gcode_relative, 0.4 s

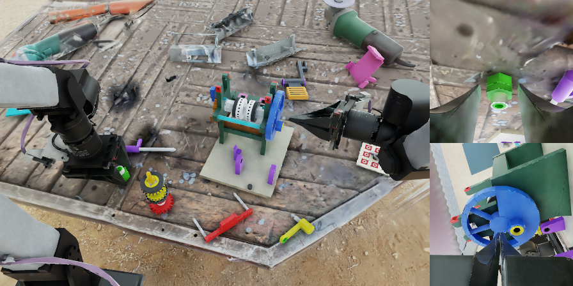R 350 -65 103, 38 92 -11, -37 4 -93, 0. L 237 299 15, 0 -1 -100, 99 12 0, 44. Camera -82 1 558, 61 15 -78, 15 -99 -8

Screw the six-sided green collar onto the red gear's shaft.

T2 G91 G1 X6.7 Y0.9 Z10.6 A0.2 B-1.5 C0.0 S0.0
